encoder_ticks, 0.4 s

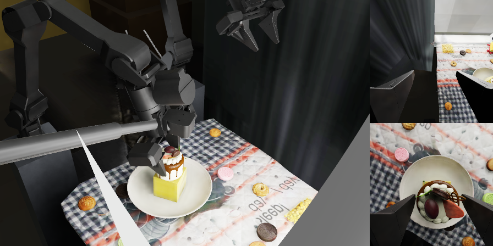R joints 25 108 85 -49 -1 -5, 381 -70 101, 26 15 -95, 50 -86 0, 75. L joints -1 71 73 -44 1 -1, 356 243 277, 74 -2 -67, -1 -100 2, 70. Camera 847 -410 637, -62 51 -60, 64 77 0
2329,3274,3011,1487,2032,1988,75,2042,2858,2881,1547,2058,2037,70

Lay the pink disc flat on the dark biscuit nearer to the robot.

2325,3266,3178,1310,2021,1953,75,2042,2858,2881,1547,2058,2037,70
